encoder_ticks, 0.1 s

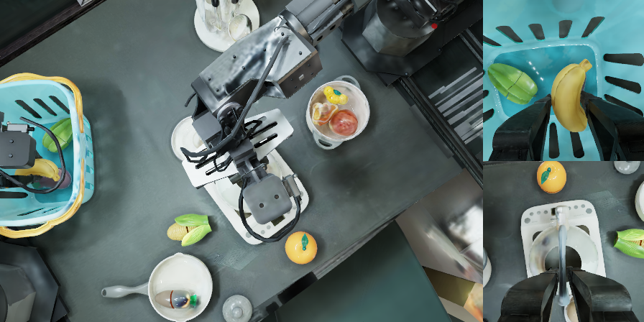R joints 2 14 -3 18 76 -84, -80 -40 151, -31 2 -95, 11 99 -2, 6. L joints 49 -12 44 -21 59 91, 150 262 85, -20 -24 -95, -85 53 5, 29. Camera -125 3 703, 11 -8 -99, -58 -82 0
2068,2206,2013,2256,2918,1088,6,2609,1912,2546,1813,2724,3079,29

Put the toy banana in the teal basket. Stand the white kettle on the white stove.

2068,2206,2013,2258,2918,1088,0,2613,1930,2555,1804,2706,3092,0
